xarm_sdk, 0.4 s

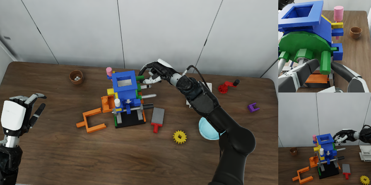R 564 -24 194, -32 81 -50, 95 30 -11, 20, tips -1 136 179, -6 174 176, -16 123 108, -30 128 112, -51 130 118. L 407 321 248, 66 -46 -59, 54 -26 80, 21, tips 45 142 167, 43 180 163, 39 129 100, 54 131 101, 76 130 103. Camera 102 -56 1005, 44 4 -90, 8 -100 0
right.set_servo_cartesian([563.8, -23.7, 194.2, -167.3, -59.1, 96.6])
right.set_gripper_position(175)
right.move_thumb(-1.5, 136.4, 179.1)
right.move_index(-5.9, 173.6, 175.7)
right.move_middle(-16.2, 122.8, 108.5)
right.move_ring(-29.8, 128.3, 112.1)
right.move_little(-51.0, 129.9, 118.1)
left.set_servo_cartesian([406.5, 320.6, 247.7, 126.6, 4.2, 58.4])
left.set_gripper_position(181)
left.move_thumb(44.8, 141.7, 166.7)
left.move_index(43.3, 180.0, 162.9)
left.move_middle(39.4, 128.6, 100.3)
left.move_ring(54.3, 130.8, 101.3)
left.move_little(76.0, 130.2, 103.0)

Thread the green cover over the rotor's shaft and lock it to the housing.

right.set_servo_cartesian([574.8, -37.6, 209.1, -168.0, -58.6, 96.3])
right.set_gripper_position(232)
right.move_thumb(-1.2, 136.9, 179.0)
right.move_index(-5.8, 173.3, 175.6)
right.move_middle(-16.2, 122.9, 108.4)
left.set_servo_cartesian([406.7, 320.5, 247.9, 126.6, 4.2, 58.4])
left.set_gripper_position(215)
left.move_thumb(44.8, 141.8, 166.6)
left.move_index(43.3, 179.9, 162.9)
